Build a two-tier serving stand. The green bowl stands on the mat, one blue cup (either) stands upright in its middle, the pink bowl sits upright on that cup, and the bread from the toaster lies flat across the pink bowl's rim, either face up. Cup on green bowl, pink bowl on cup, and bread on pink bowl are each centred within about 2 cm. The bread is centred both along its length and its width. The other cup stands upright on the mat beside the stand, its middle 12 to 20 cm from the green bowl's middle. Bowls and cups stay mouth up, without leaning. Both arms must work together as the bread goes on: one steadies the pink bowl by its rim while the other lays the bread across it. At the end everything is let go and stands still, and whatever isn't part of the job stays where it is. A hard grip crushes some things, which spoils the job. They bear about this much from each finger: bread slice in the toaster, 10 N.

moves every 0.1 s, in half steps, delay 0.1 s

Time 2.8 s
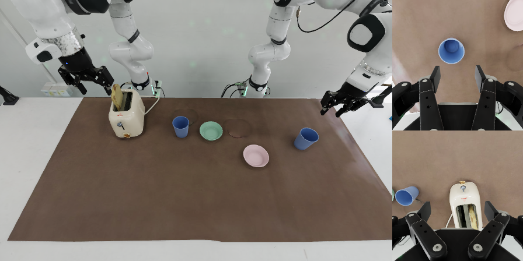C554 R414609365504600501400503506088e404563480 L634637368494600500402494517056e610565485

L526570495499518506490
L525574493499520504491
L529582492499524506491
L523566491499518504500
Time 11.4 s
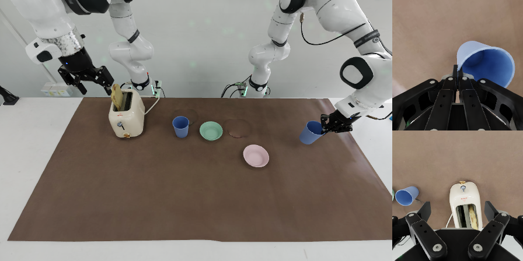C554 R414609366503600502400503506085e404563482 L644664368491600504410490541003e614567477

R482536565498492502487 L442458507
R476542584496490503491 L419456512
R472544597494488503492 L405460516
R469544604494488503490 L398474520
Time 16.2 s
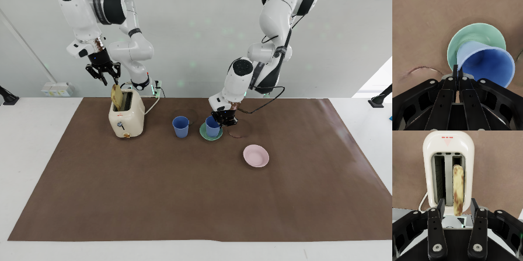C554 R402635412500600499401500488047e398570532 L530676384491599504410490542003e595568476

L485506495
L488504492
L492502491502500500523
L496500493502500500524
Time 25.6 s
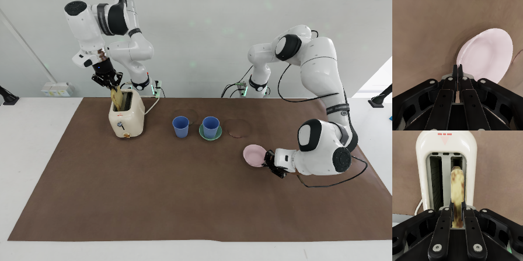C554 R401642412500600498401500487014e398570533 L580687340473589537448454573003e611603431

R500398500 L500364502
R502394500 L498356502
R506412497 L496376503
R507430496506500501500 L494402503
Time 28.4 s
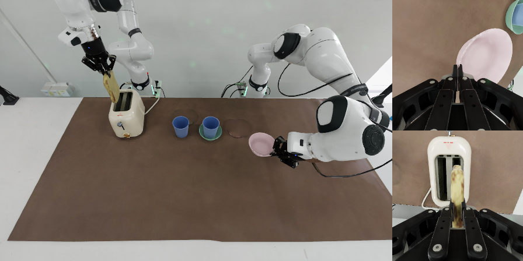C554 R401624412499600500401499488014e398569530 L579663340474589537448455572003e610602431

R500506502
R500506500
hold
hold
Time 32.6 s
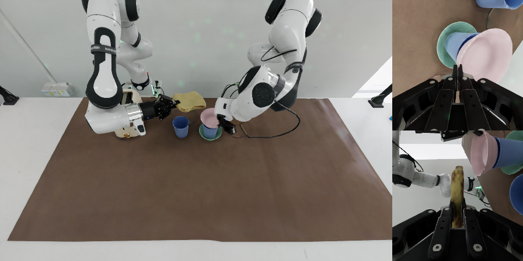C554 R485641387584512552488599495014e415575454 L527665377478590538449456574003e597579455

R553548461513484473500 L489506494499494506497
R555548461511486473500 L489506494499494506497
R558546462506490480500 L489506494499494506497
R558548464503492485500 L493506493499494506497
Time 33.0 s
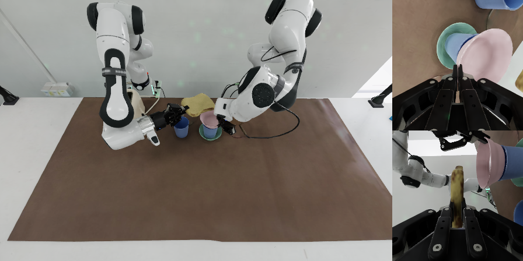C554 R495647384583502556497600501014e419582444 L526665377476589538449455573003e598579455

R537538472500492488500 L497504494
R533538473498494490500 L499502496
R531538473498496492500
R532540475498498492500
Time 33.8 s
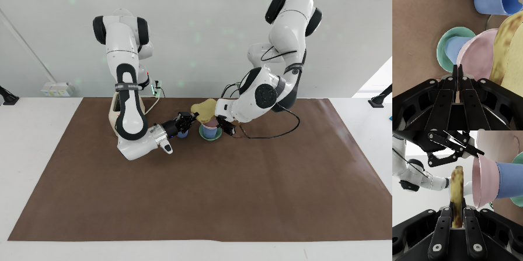C554 R503652382582500557499600502014e423588439 L526665376474589537448455573003e598578455

R511540482497498494500
R511540482497498494500
R511542482497498494500
R509542484497498494500
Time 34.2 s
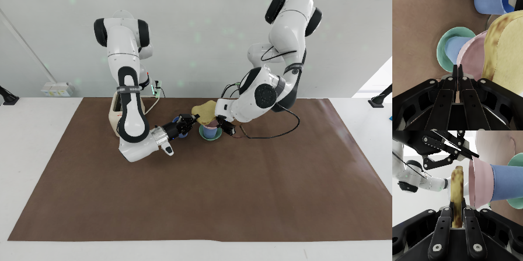C554 R503654381582500557498600502014e424590437 L526665376474589537448455573003e598578455

R509538484496498493500
R508532486496498493500
R508528486496498493500
R508524486497498494500
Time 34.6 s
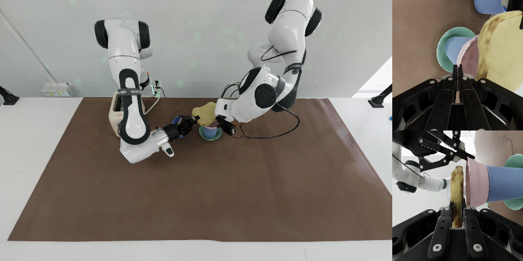C554 R504656381582500557499600502014e424591436 L526665376474589537448455573003e597578455

R508524486499498494500
R506522487
R502518489
R498510492
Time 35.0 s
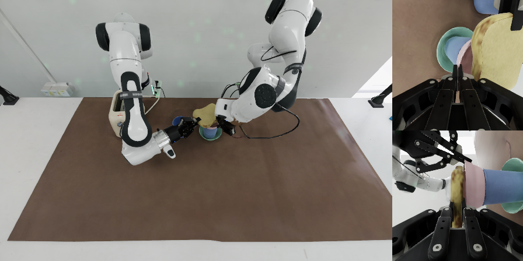C554 R505659379582499558501600501014e425594435 L526665376474589537448455573003e598578455

R495506497
R496502503
R497496505
R497494505
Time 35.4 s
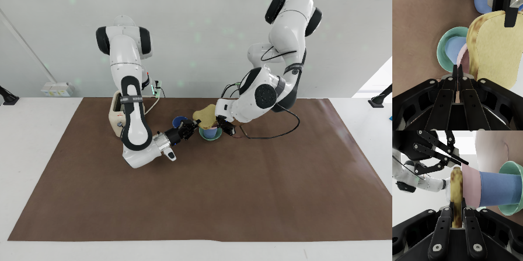C554 R505660379582498558502600501014e424595433 L526665376474589537449455573003e598578455

R497494505
R497494505
R497496505
R497496505
R497496505
R497496505
R496496503
R496498503498500500533
R496498503498500500533
R496498503498500502532
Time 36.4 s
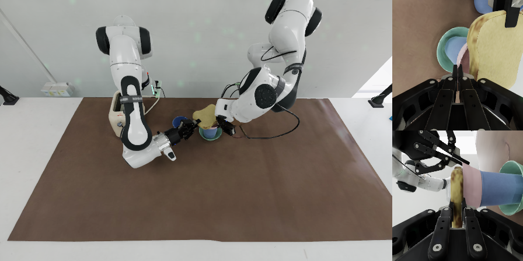C554 R505659379581498558502600501034e424595433 L526665376474589537449455573003e597578455

R499498504498500502519
R499500504500500502506
R499502504
R499504504
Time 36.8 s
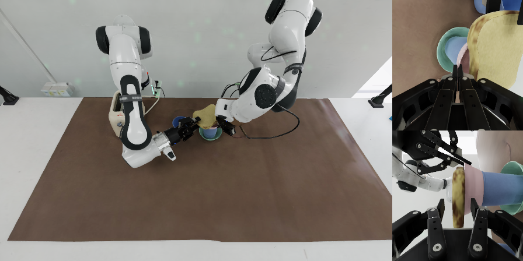C554 R505658379581498558502600501047e424595434 L526665376474589537449455573003e597578455

R499504504
R499504504
hold
hold
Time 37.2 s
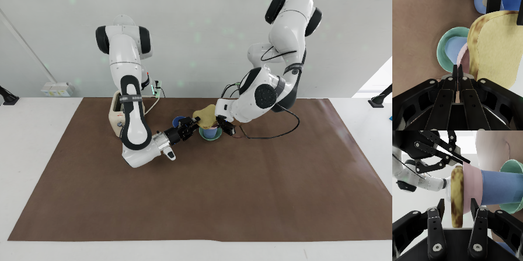C554 R504659379581498558502600502047e424595434 L526665376474589537449455573003e597578455

hold
R490500490498500500505
R476500480498500500505
R461498469498500500510 L500500500502500500514
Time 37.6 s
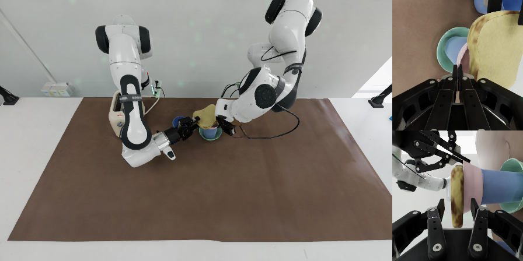C554 R503659379582499558501600501052e423594434 L526665376474589537449455573003e597578455

R452494461500500500505 L500500500502500500505
R442480454500498498510 L500500500502500500505
R439472449500496498506 L500500500500500500494
R448472453502494498508 L505486493
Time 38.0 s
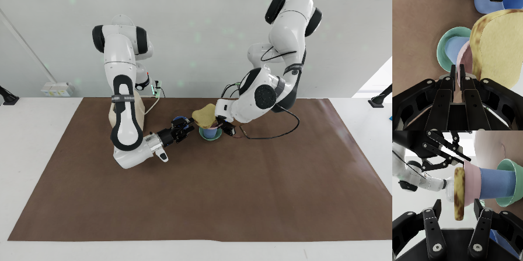C554 R494656373583499556501600500062e420594433 L526666376474589537449455573008e597578455

R459478457502494500500 L508472488
R478492472502494500500 L511460484
R490504482502494500500 L517452482
R500512488504492499500 L524440475
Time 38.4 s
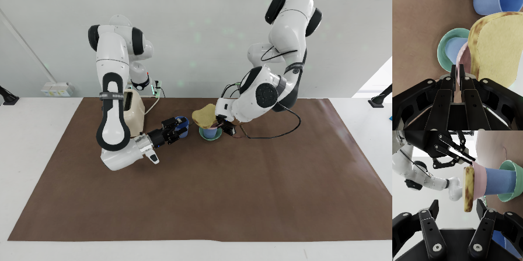C554 R490652370583499556501600499065e418594432 L526661374473589536449455573008e598578455

R502514489504492499500 L529432470
R502514489504492499500 L526444475
R502514489504494499500 L525448473
R502512487502494500500 L522456475
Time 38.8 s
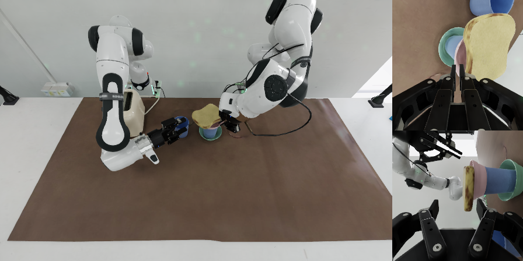C554 R490654370582498557501600501065e418596431 L528653372473589536450455574008e598579454

R502508487 L522460475
R502500487 L520462478
R500494492 L519468480
R499490494 L517472482
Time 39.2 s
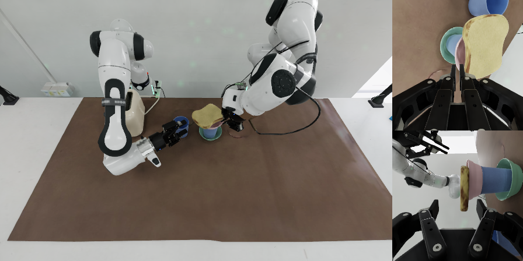C554 R490655369581498559501600501065e418599429 L530648369473589536451455574008e598580453

R500490498 L515476485503498495500
R500494500 L515478485503496495500
R501496504 L515478485503496495500
R501496504 L513478485503496495500
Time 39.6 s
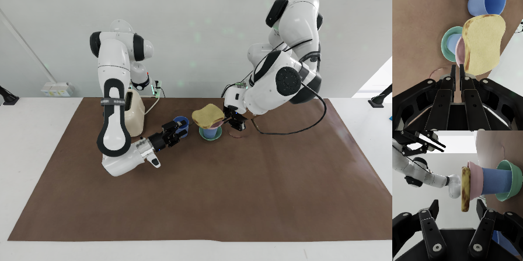C554 R490654368581499559501600501065e418599429 L531645368473589537451454574008e598581451

R501496504 L512482489503496495500
R501496504 L511486492501496496540
R501496504 L509492494501496496540
R501496504 L509494496501496494540
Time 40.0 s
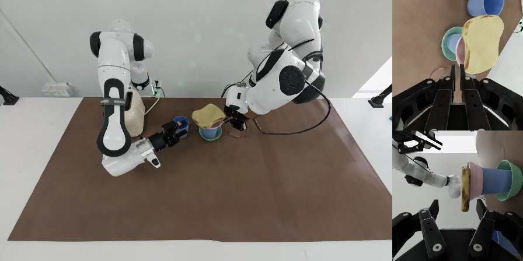C554 R490654368581499559501600501065e418599429 L531644367472589537451454574028e598581450

R501496504 L509494496501496494540
R501496504 L509494496501496494531
R501496504 L506494497501496496519
R501496504 L504496497502498498507
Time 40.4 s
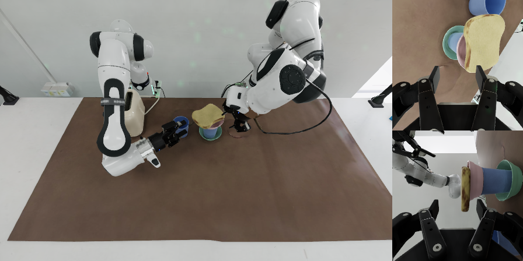C554 R490654369581498559501600501065e418599429 L532643367474589537449455573065e598582450

R501498504
R502498502
hold
hold
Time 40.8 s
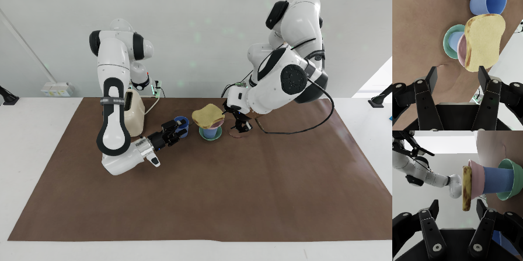C554 R490654369581498559501600501065e418598429 L533643366474589537449454573065e598582450

R504504497
R504504497
R504504497
R502504498
R502504498
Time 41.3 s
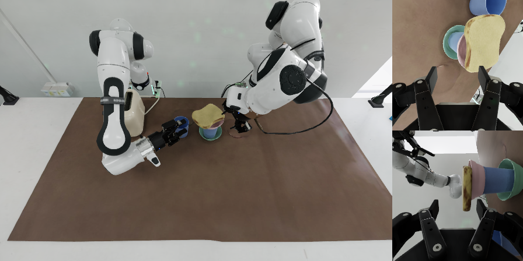C554 R490654369581498558501600501065e418598429 L532643366474589537449454573065e598582450

hold
hold
hold
hold
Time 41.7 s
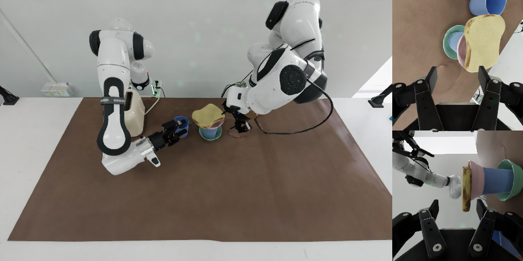C554 R490654369581498558501600501065e418598429 L532643366474589537449454573065e598582450

hold
hold
hold
hold
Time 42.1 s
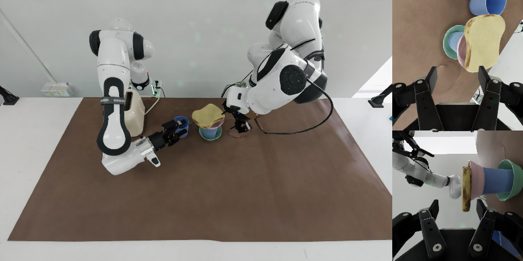C554 R490654369581498558501600501065e418598429 L532643366474589537449454573065e598582450

hold
hold
hold
hold
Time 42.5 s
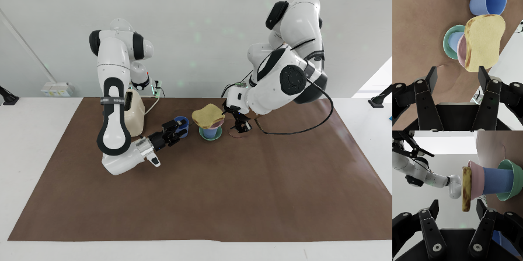C554 R490654369581498558501600501065e418598429 L532643366474589537449454573065e598582450

done
